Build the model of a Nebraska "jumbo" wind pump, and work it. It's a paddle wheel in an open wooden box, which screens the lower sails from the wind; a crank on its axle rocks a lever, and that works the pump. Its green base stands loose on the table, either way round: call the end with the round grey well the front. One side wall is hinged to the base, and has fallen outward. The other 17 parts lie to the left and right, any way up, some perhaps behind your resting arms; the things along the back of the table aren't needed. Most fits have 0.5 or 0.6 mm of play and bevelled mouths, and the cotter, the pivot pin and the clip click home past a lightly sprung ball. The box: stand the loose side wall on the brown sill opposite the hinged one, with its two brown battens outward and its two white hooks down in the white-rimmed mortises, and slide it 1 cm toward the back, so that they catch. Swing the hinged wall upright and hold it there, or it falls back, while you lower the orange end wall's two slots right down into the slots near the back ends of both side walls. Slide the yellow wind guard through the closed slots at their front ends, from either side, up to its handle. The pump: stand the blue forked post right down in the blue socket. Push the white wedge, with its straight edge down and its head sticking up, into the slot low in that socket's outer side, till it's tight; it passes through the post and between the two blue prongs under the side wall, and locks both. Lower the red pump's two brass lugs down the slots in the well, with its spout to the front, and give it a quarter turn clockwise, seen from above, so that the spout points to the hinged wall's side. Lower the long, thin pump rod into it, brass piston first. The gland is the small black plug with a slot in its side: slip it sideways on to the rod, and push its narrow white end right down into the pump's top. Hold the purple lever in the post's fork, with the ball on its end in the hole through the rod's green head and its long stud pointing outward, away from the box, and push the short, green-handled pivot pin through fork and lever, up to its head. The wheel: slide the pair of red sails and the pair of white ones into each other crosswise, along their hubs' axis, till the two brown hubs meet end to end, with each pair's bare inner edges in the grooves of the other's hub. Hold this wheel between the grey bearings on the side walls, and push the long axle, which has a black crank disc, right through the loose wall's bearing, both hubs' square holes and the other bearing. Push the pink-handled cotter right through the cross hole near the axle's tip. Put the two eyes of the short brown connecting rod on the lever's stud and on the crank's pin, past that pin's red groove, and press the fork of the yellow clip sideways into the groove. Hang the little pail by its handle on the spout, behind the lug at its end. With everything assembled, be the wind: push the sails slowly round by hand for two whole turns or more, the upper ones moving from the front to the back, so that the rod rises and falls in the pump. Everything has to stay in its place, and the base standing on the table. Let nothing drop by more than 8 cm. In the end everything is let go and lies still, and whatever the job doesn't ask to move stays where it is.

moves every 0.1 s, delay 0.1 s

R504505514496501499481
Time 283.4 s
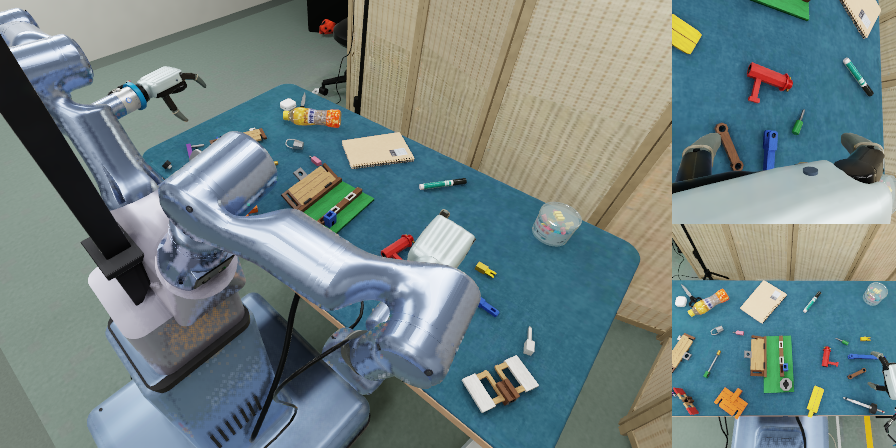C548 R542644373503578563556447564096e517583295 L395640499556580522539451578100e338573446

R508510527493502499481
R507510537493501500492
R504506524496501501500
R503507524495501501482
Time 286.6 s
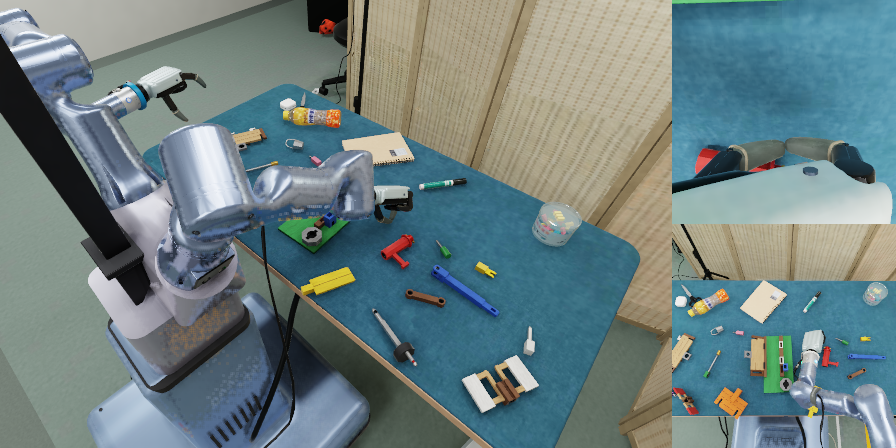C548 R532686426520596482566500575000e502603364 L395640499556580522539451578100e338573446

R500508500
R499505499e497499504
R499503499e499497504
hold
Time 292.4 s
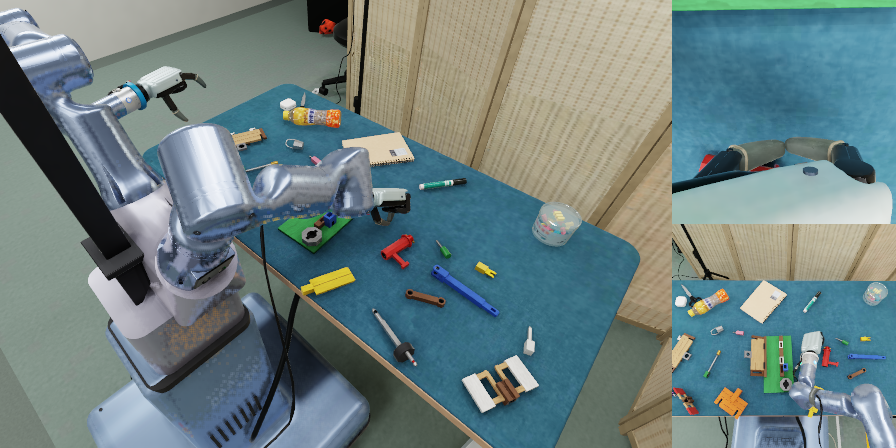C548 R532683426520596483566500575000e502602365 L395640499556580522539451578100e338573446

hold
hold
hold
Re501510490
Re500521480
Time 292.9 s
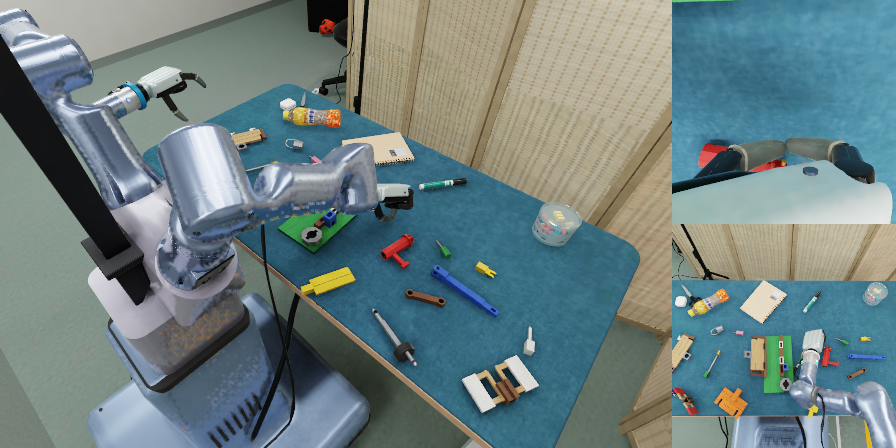C548 R532683426521596482565500576000e503602363 L395640499556580522539451578100e338573446

Re497527475
Re496520481
R502500499
R505498498
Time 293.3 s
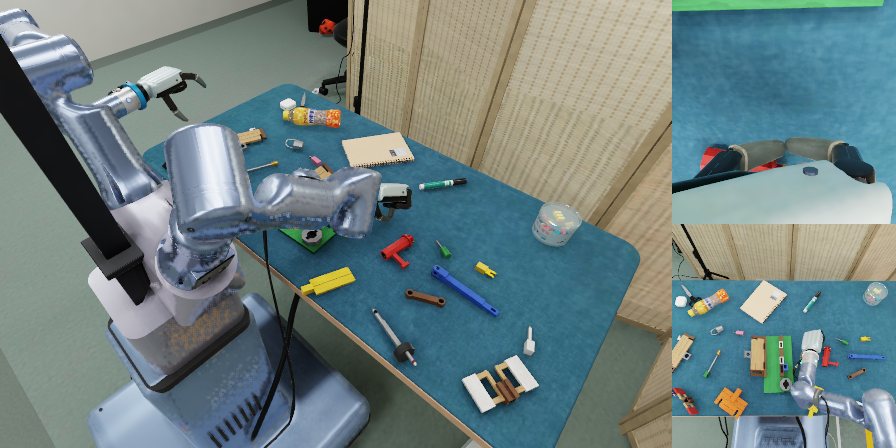C548 R530684426519597483566500575000e503608358 L395640499556580522539451578100e338573446

R504498498
R503499498
hold
hold
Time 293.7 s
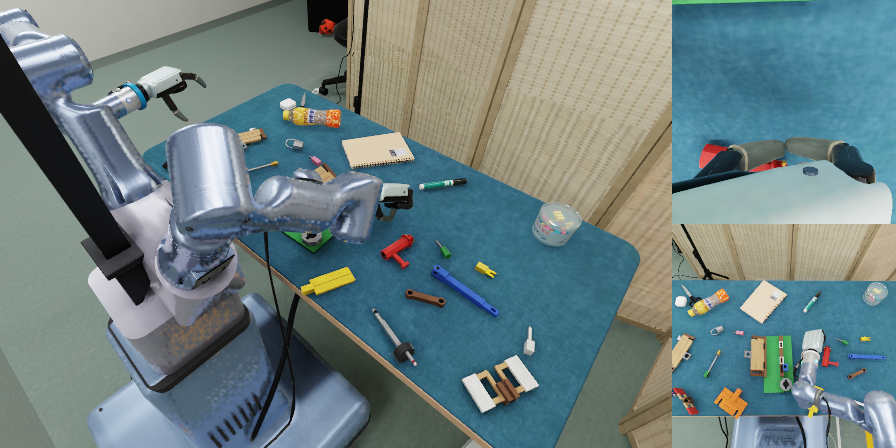C548 R532683426520596482566500575000e502609357 L395640499556580522539451578100e338573446

hold
hold
hold
hold
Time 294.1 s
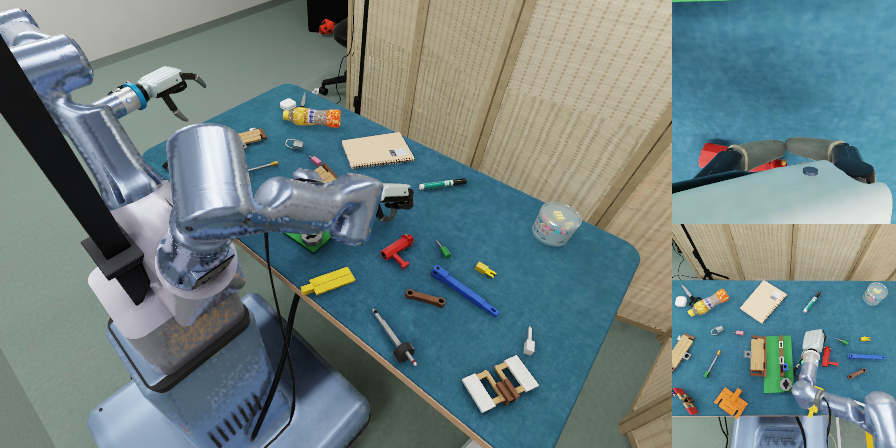C548 R531682425519597483565500576000e506607353 L395640499556580522539451578100e338573446

R506479491502499501500
R513458482504498502500
R527452468507499502500
R531458461509499503500
R531463456510498503500
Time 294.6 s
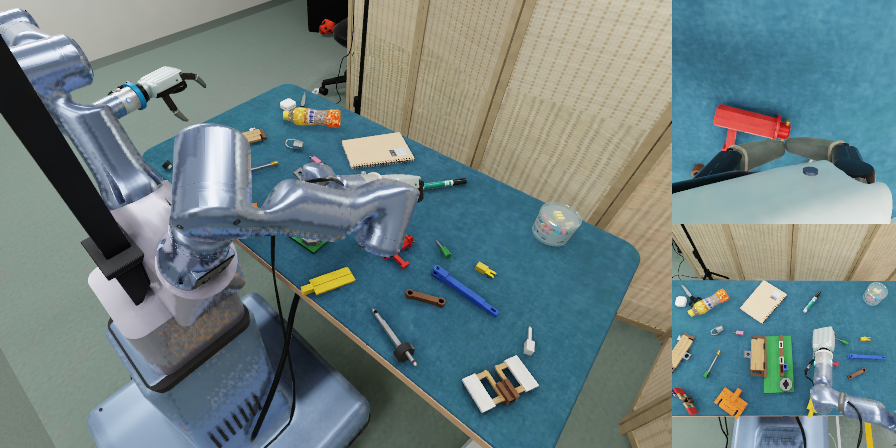C548 R537667416515599493563496578000e516599339 L395640499556580522539451578100e338573446

R530465455511496503500
R528467452511495504500
R528468450512495505500
R524470452514494505500
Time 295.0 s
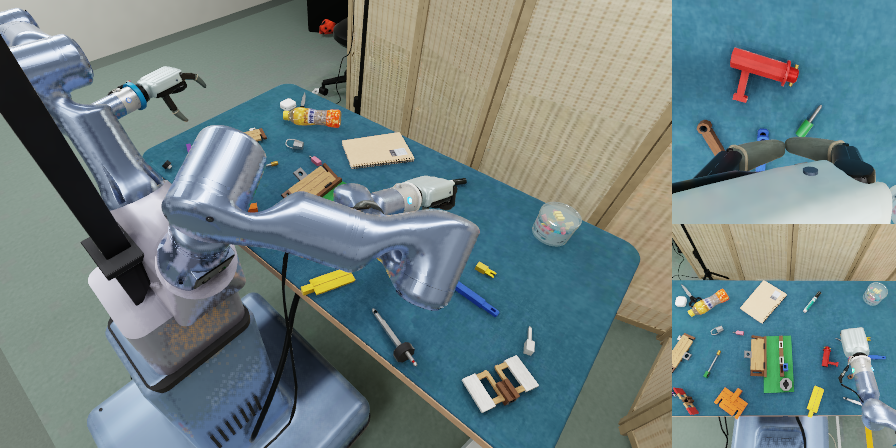C548 R548653399507599513559485580000e520587309 L395640499556580522539451578100e338573446

R520474452514493504500
R511481458514492505500
R505485468513493503500
R503497474506496501500
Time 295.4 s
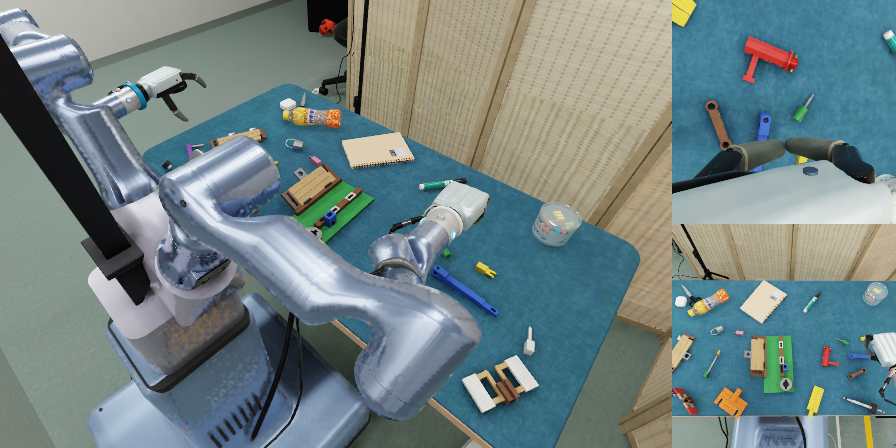C548 R552642385495593537553471580000e509581284 L395640499556580522539451578100e338573446

R501502478506497501500e487499488
R499504485505497501500e502487498
R492503487508493500500
R491507493509495502500
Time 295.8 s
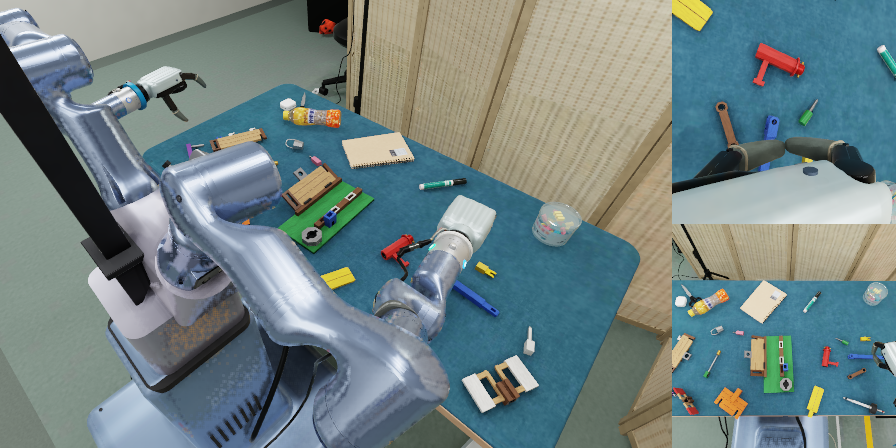C548 R550643379488587548551464578000e503583278 L395640499556580522539451578100e338573446

R494516494503496499500
R494514500504498501500
R496510500503498500500
R496508500502499500500
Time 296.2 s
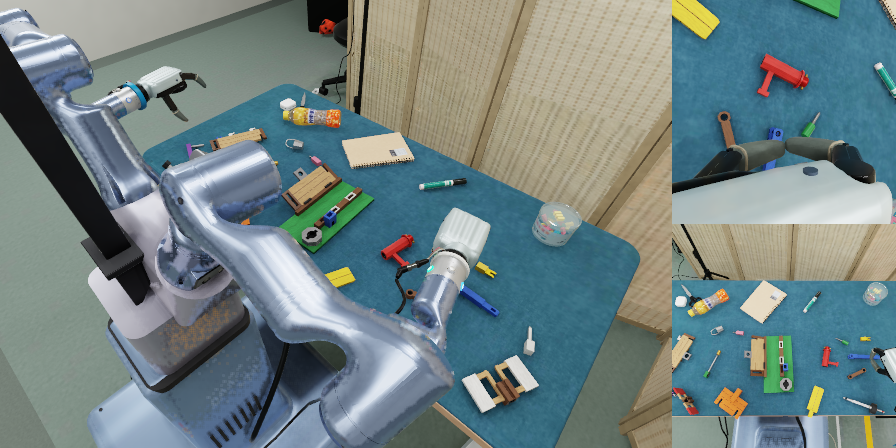C548 R548649377486585551548461578000e504585280 L395640499556580522539451578100e338573446

R497506501502499500500
R497507501502499501500
R498507500502499501500
R497506500502499500500
